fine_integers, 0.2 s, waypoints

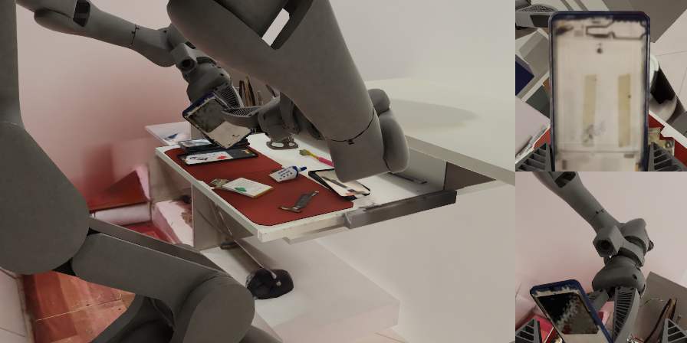R 406 -77 194, 11 99 -8, 91 -7 41, 93. L 440 58 111, -19 -85 -48, -63 49 -60, 74. Camera -140 -875 389, 55 77 -33, 82 -58 0
40580,-7711,19353,-11281,-15525,-15428,9301,43999,5780,11055,6764,-22448,12014,7376

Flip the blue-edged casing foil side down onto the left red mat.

40393,-9275,19663,-12325,-15311,-15564,9490,45281,6159,11291,5942,-23710,11342,6744
